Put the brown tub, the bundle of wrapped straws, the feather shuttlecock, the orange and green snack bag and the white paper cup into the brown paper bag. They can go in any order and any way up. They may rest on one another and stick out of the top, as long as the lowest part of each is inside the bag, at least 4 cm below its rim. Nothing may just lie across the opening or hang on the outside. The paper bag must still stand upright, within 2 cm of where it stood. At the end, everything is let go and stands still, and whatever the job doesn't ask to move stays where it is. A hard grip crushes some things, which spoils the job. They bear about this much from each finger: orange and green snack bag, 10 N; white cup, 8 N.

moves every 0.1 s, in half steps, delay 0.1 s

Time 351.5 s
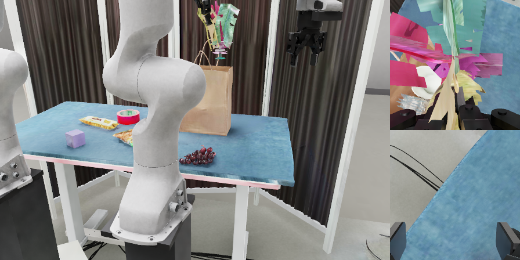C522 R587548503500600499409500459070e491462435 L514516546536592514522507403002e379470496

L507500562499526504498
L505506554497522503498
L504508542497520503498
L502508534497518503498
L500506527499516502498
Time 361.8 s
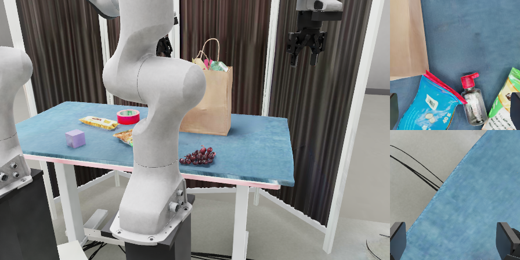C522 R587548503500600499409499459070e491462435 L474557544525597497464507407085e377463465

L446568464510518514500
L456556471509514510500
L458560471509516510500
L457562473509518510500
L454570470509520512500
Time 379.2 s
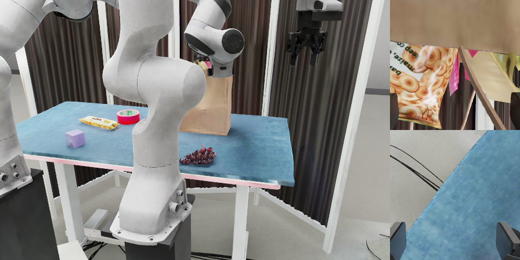C522 R587548503500600499409500459070e491462435 L517552564487531594401503485085e412494499

L507520502491496504500
L507508504494498501500
L503498503
L500490502
L500490498
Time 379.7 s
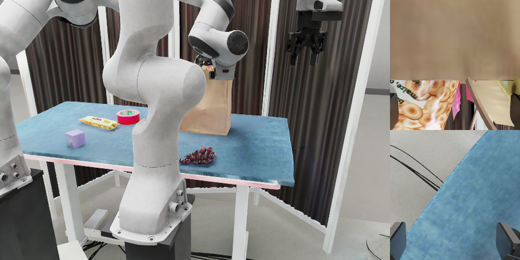C522 R587548503500600499409500459070e491462435 L518556565484535592402500483085e414498500

L497492497
L497496497
L496498499
L494498501
L494498501
L494498501
L494498501
L498490482
L501482461
L506462433
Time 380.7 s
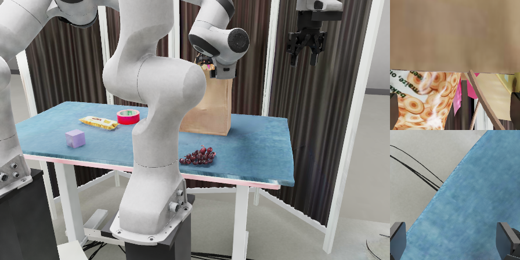C522 R587548503500600499409500459070e491462435 L518555564484535592402500482085e414497499

L511444411
L515418402506510499500
L517402399506520501500
L512392415504532501500
L505390429504540501500
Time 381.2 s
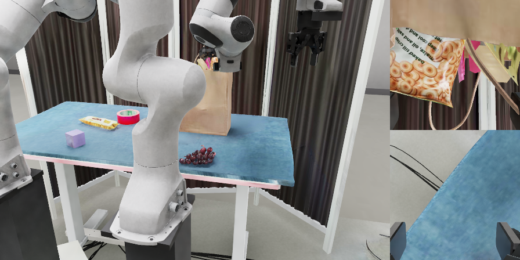C522 R587548503500600499409500459070e491462435 L521545548489536593401501487085e413492494

L501408452502538501500
L493430471502534501500
L491462488502522501500
L493488498502514501500
L496504501500508502500
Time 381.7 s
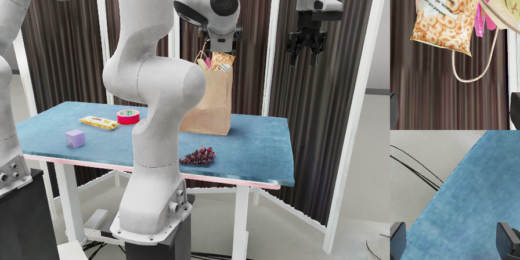C522 R587548503500600499409500459070e491462435 L523529539506534594400501506085e403480489

L502510500
L504508499
L506502499
L504500501
hold
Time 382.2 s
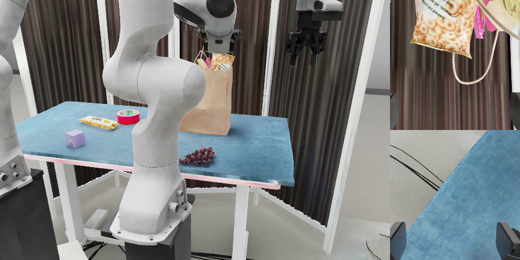C522 R587548503500600499409500459070e491462435 L522530539508534594400500508085e401479488

hold
L498496500
L498496499
hold
hold
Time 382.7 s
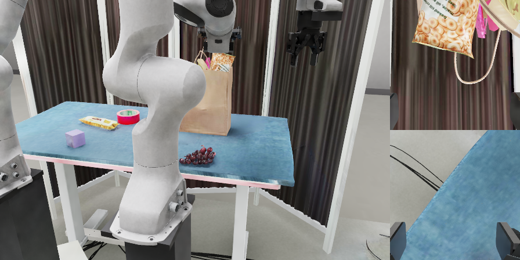C522 R587548503500600499409500459070e491462435 L522529539509535593400500509085e401478488

hold
hold
hold
hold
hold
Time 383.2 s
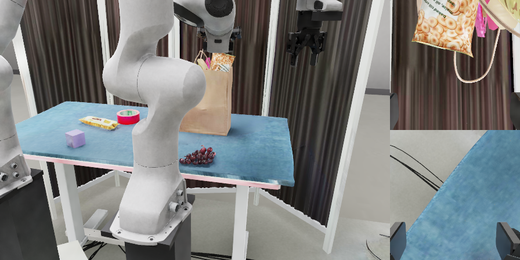C522 R587548503500600499409500459070e491462435 L522529539509534594400500509085e401478488

hold
hold
hold
hold
hold
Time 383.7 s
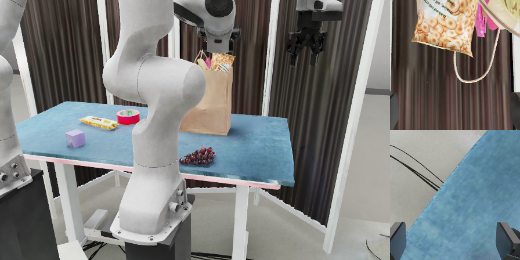C522 R587548503500600499409500459070e491462435 L522529539509534594400500509085e401478488

hold
hold
hold
hold
hold
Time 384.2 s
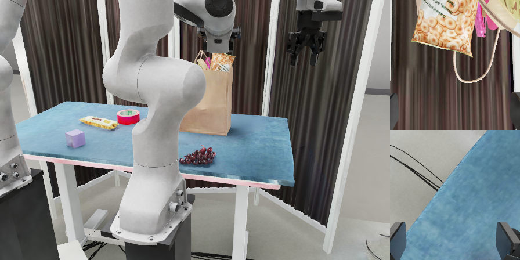C522 R587548503500600499409500459070e491462435 L522529539509534594400500509085e401478488

done
